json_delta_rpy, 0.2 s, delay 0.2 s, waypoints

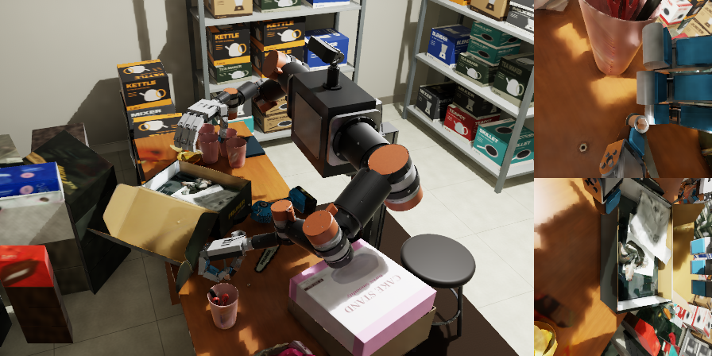R 393 -313 251, 5 15 -99, -98 -17 -7, 126, tips -101 -38 149, -153 -186 136, -124 -205 133, -97 -224 130. L 505 277 61, 0 38 -92, 100 8 4, 0, tips -98 74 130, -88 97 123, -47 85 83, -23 101 74. Camera 786 1472 1305, -28 -78 -56, -94 34 0

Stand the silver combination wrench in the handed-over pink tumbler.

{"right": {"position": {"x": -0.1, "y": -0.1, "z": 0.0}, "rotation": {"roll": 0.1, "pitch": 0.2, "yaw": -0.1}, "grip": 0.90, "thumb": {"thumb_x": -1.4, "thumb_y": 0.5, "thumb_z": 0.1}, "index": {"index_x": 0.5, "index_y": 0.7, "index_z": 0.4}, "middle": {"middle_x": 0.6, "middle_y": 0.9, "middle_z": 0.4}, "ring": {"ring_x": 0.1, "ring_y": 0.2, "ring_z": 0.1}}, "left": {"position": {"x": -10.3, "y": 18.5, "z": 42.8}, "rotation": {"roll": 17.4, "pitch": -8.0, "yaw": 2.0}, "thumb": {"thumb_x": -0.3, "thumb_y": -0.6, "thumb_z": 0.4}, "index": {"index_x": -0.1, "index_y": 0.1, "index_z": 0.1}, "middle": {"middle_x": -0.1, "middle_y": 0.1, "middle_z": 0.2}, "ring": {"ring_x": 0.0, "ring_y": 0.1, "ring_z": 0.3}}}
